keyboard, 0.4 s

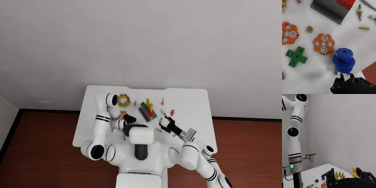R 136 1072 405, -77 3 64, 64 1 77, 62. L -81 1272 346, 20 98 1, 87 -17 -47, 23. Camera 1373, -1 87 50, 100 2 0

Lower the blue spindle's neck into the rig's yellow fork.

L> a9 f22 s33 i9 l9 x1
